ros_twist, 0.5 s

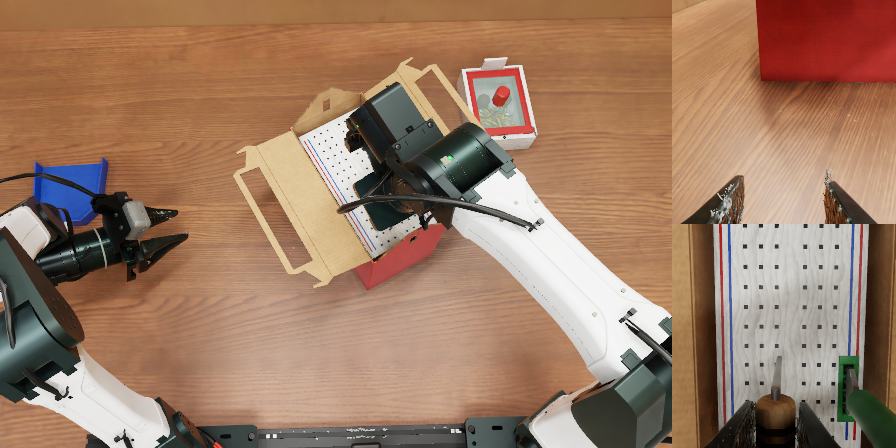R 316 -37 209, 29 15 -94, 47 -88 0, 16. L 320 272 98, 39 -85 -35, -91 -42 1, 39. Camera 29 36 910, 33 -1 -94, -3 -100 0

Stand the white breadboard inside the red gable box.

right_twist: {linear: {x: 0.000, y: 0.000, z: -0.079}, angular: {x: 0.00, y: 0.00, z: 0.00}}
right_gripper: {position: 0.000}
left_twist: {linear: {x: 0.000, y: 0.000, z: 0.000}, angular: {x: 0.00, y: 0.00, z: 0.00}}
left_gripper: {position: 0.040}
